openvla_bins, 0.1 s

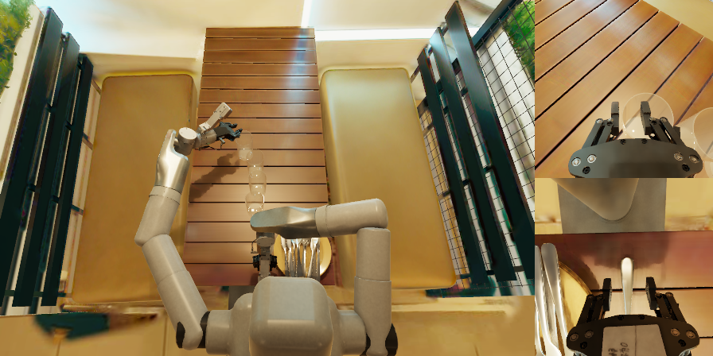R -10 336 1129, -1 68 73, -100 0 -2, 39. L -124 -198 1196, 61 -31 73, 68 68 -28, 24. Camera 1231, 1 -39 -92

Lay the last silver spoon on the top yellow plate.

128 128 128 128 128 128 141 128 127 130 128 128 128 88
